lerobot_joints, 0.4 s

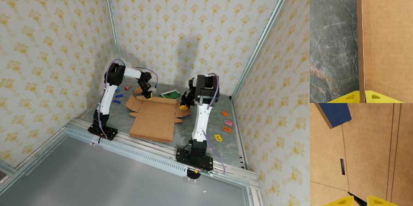R joints 10 113 83 -59 -21 5, 352 -177 67, -6 36 -93, 9 -93 -36, 10. L joints -13 127 95 -48 23 64, 422 112 41, 5 -42 -91, -99 -13 1, 2. Camera -395 -209 710, 73 25 -64, 32 -95 0
{"right_j1.pos": 10.1, "right_j2.pos": 113.5, "right_j3.pos": 82.8, "right_j4.pos": -58.5, "right_j5.pos": -21.1, "right_j6.pos": 4.9, "right_grip.pos": 11, "left_j1.pos": -13.4, "left_j2.pos": 127.0, "left_j3.pos": 95.2, "left_j4.pos": -47.7, "left_j5.pos": 23.1, "left_j6.pos": 63.6, "left_grip.pos": 3}

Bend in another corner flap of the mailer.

{"right_j1.pos": 2.5, "right_j2.pos": 94.5, "right_j3.pos": 56.1, "right_j4.pos": -42.3, "right_j5.pos": -31.6, "right_j6.pos": 1.7, "right_grip.pos": 37, "left_j1.pos": -13.4, "left_j2.pos": 127.0, "left_j3.pos": 95.2, "left_j4.pos": -47.7, "left_j5.pos": 23.1, "left_j6.pos": 63.6, "left_grip.pos": 0}
